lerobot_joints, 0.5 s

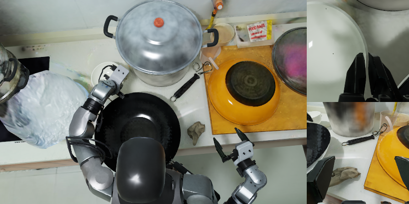R joints 20 -20 -63 -37 35 36 70, 175 -270 178, 87 41 -27, 42 -91 -4, 82. L joints -87 46 -59 30 -62 65 -11, 403 139 78, 44 -18 -88, -55 -83 -10, 6. Camera 33 -23 1023, 30 2 -95, 2 -100 -1
{"right_j1.pos": 19.9, "right_j2.pos": -19.8, "right_j3.pos": -62.9, "right_j4.pos": -37.3, "right_j5.pos": 34.8, "right_j6.pos": 36.4, "right_j7.pos": 70.2, "right_grip.pos": 100, "left_j1.pos": -86.9, "left_j2.pos": 46.3, "left_j3.pos": -59.0, "left_j4.pos": 30.3, "left_j5.pos": -61.7, "left_j6.pos": 64.7, "left_j7.pos": -10.7, "left_grip.pos": 7}

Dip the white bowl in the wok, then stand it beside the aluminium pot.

{"right_j1.pos": 19.9, "right_j2.pos": -19.8, "right_j3.pos": -62.9, "right_j4.pos": -37.3, "right_j5.pos": 34.8, "right_j6.pos": 36.4, "right_j7.pos": 70.2, "right_grip.pos": 100, "left_j1.pos": -91.9, "left_j2.pos": 58.5, "left_j3.pos": -73.4, "left_j4.pos": 25.2, "left_j5.pos": -43.6, "left_j6.pos": 42.1, "left_j7.pos": -43.3, "left_grip.pos": 0}
